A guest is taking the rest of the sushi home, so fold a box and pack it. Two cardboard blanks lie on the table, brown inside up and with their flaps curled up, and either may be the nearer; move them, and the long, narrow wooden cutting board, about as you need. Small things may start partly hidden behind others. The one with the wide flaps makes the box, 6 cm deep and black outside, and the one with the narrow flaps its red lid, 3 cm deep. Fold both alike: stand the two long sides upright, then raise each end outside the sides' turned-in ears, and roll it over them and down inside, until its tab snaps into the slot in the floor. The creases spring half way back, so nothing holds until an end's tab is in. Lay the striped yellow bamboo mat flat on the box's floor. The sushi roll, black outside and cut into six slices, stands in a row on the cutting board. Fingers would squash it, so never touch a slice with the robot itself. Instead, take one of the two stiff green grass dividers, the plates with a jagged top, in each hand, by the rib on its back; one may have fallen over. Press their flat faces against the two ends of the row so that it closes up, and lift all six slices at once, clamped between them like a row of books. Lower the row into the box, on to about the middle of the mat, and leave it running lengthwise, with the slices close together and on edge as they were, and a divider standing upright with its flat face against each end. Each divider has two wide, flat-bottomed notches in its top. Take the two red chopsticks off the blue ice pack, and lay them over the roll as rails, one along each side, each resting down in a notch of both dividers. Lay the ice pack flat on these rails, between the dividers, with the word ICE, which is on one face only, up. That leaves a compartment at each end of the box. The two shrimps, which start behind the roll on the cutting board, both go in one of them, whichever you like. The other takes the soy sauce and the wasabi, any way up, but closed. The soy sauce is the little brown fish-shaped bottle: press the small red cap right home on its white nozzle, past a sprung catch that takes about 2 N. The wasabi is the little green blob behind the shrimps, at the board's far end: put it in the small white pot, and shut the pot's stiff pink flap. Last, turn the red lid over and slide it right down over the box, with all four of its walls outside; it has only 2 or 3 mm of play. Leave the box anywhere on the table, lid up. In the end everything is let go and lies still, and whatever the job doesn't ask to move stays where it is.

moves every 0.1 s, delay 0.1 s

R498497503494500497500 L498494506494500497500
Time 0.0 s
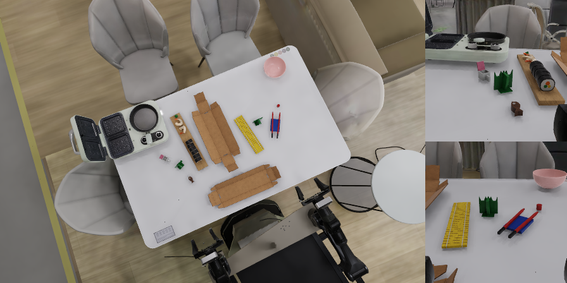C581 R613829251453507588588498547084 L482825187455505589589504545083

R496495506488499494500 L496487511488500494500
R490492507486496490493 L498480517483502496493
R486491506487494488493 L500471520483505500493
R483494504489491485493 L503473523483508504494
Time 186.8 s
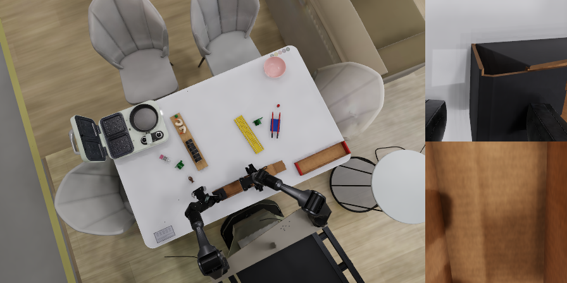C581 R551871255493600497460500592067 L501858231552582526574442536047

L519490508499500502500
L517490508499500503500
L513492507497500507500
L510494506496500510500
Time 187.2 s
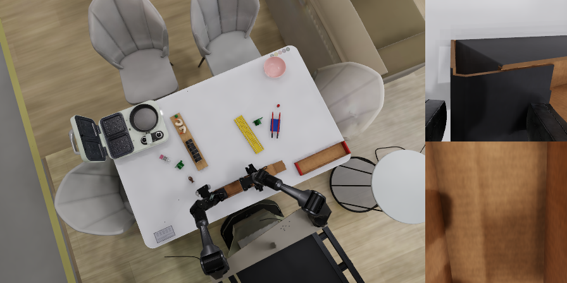C581 R551871255493600497460500592067 L505858232548585523576447537047

L508496505495500512500
L506497505495499513500
L505498505495499514495
L504499504495499514495
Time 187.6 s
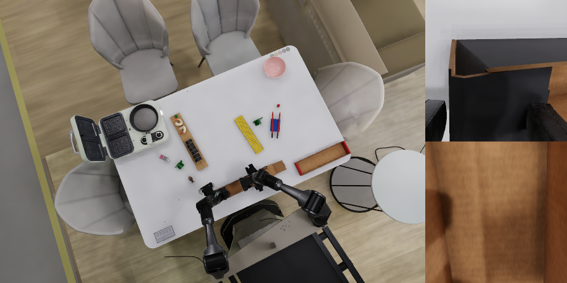C581 R551871255493600497460500592067 L506858233536592516583461540046

L503502504495499514493
L502504504495499515495
L501506503495499514493
L500507503494499514494
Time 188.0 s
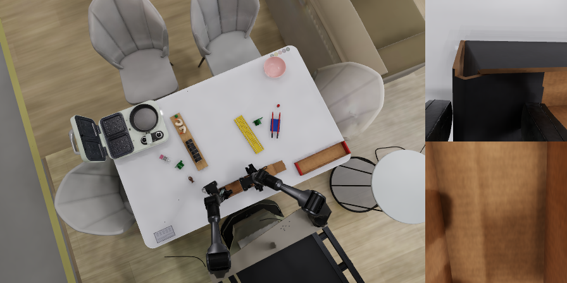C581 R551871255493600497460500592067 L507860233520597510588478542039

L499506502496500511500
L498505502496500511495
L497505501496500512500
L497504501496500511500
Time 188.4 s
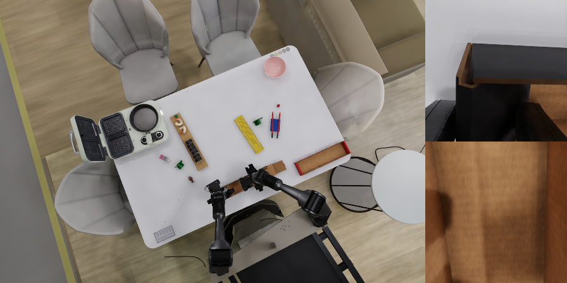C581 R551871255493600497460500592067 L507863233509600504590491543032

L497501502497500508500
L497498502499500505500
L498496502
L498496502
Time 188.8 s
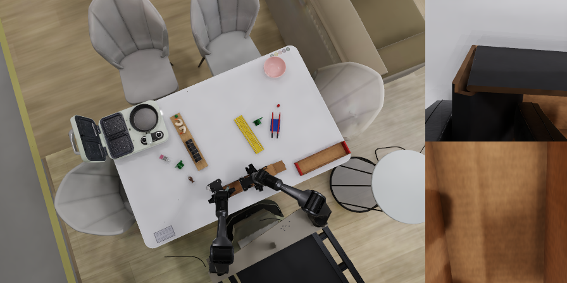C581 R551871255493600497460500592067 L507864233503600500590498544031

L498496502
L498496502
L498496502
L498496502
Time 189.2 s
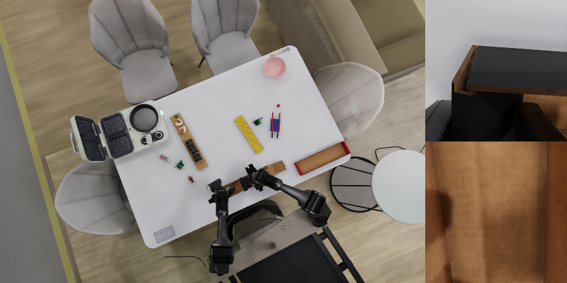C581 R551871255493600497460500592067 L507864233502600500590498544031

L499497501
L499498501
L499498501
L499498501
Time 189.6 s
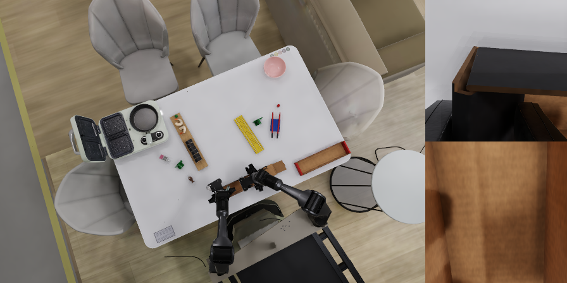C581 R551871255493600497460500592067 L507864233500600500590499544031

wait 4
L498499500500500500493
L497500499500500500493
L496501498500500500490
L496501498501500499493
L495501498501500499490
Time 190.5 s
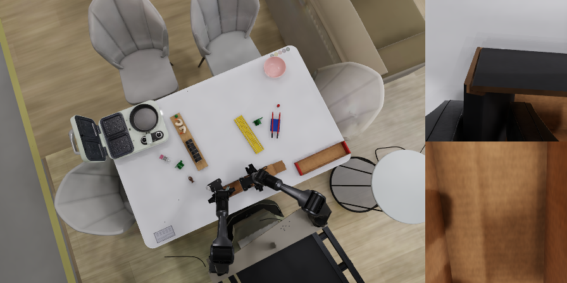C581 R551871255493600497460500592067 L506863233500600500590500543020

L495502498501501499493
L496502497501500499492
L496502497501500499495
L497502497501500499490
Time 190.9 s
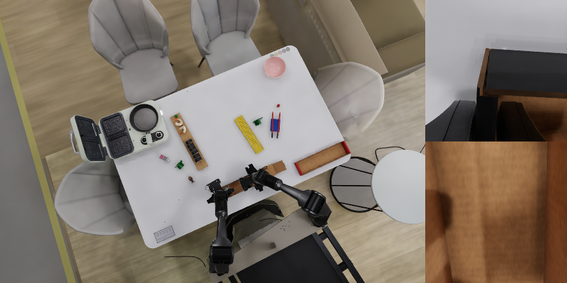C581 R551871255493600497460500592067 L505864232500600499590501543010

L498501498501500499491
L497501498501499499492
L498501498501499499492
L498501498
L497501498
L497501498
L497502498
L498501498
L498501498
L497501498
L498501498
L498501498
L498501498
L498501498
L498501498
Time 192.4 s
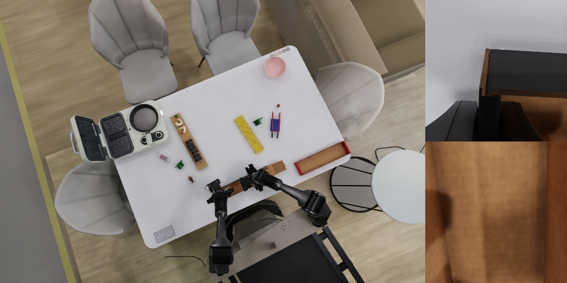C581 R551871255493600497460500592067 L505864232500600500590500543008

L498501498
L498501499
L498501499
L498501499
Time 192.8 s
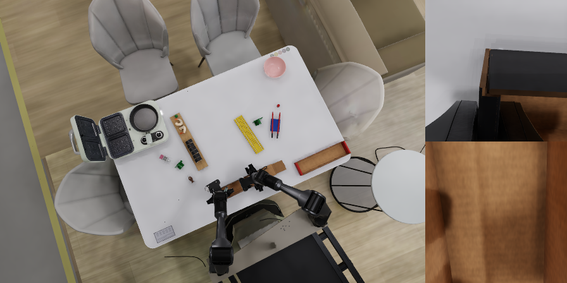C581 R551871254493600497459500591067 L504864232501600501590499543008

L498501499
L498501499
R500500500500500500516 L498501499
R500500500500500500516 L498501499
R500500500500500500510
L502501500
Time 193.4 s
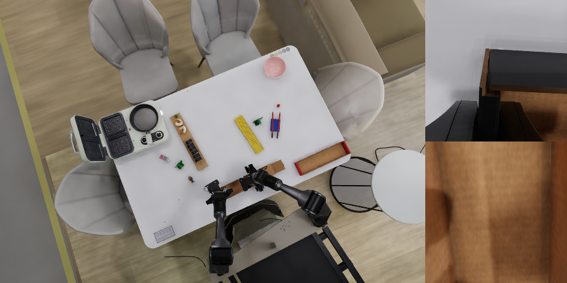C581 R551871254493600496460500591081 L503864231501600500590499544008

L503501500
L502501500
R511492505499499504500
R522484510498498507500
R530478514497497510500
R529473516498497513500 L502501500
